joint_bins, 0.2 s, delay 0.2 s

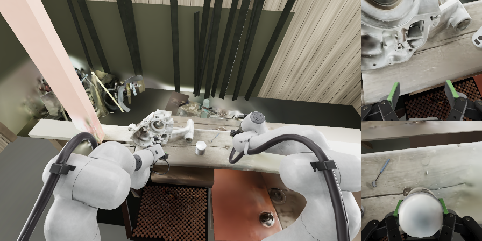R joints -1 17 1 -127 -12 163 23, 636 -349 137, 34 -6 -94, -17 -98 0, 67. L joints -24 15 6 -152 4 208 -2, 540 168 121, 62 -21 -76, -32 -95 0, 85. Camera -44 59 1086, 66 -2 -75, -2 -100 2

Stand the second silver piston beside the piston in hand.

135 127 127 127 124 127 137 76 128 128 128 128 128 128 128 237
